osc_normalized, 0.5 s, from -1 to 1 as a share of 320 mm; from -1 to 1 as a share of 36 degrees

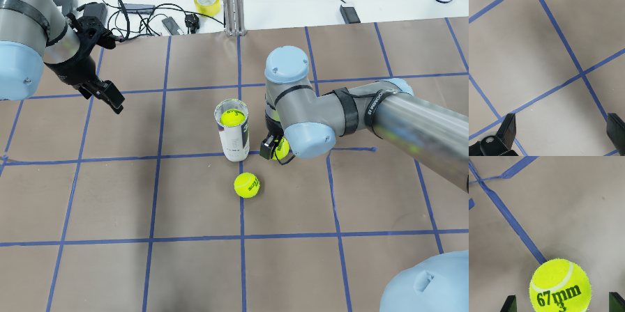R 548 -106 63, 0 -1 -100, -83 56 0, 87. L 587 299 233, 0 -1 -100, -49 -87 0, 87. Camera 187 -29 799, 41 5 -91, -2 -100 -6

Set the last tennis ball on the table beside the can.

[0.001, 0.002, 0.003, 0.000, 0.000, 0.000, -1.00, 0.000, 0.000, 0.000, 0.000, 0.000, 0.000, -1.00]
